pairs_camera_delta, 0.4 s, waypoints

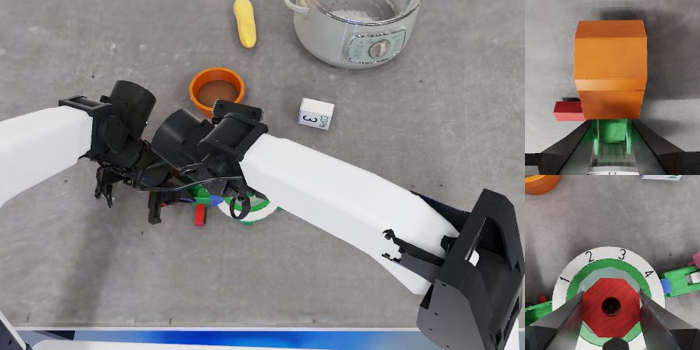R -23 -4 678, 13 -2 99, 96 24 -12, 40. L -120 28 739, 50 41 76, 0 -88 48, 27. Camera 706, 2 -46 -89

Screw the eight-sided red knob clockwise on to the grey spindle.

R: position x=+0 y=+0 z=+2 rotation rx=+0.4 ry=-0.1 rz=+0.1 grip=-40 | L: grip=-27
